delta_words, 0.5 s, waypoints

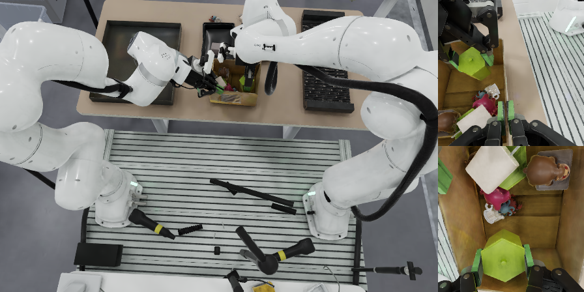R 113 908 588, -2 98 -20, 11 20 97, 49. L 6 893 546, 76 64 -10, -13 0 -99, 3. Camera 988, 0 94 34, 100 0 0

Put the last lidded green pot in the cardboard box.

R down 30 away 2 tipaway 0 open 13 L right 0 close 3
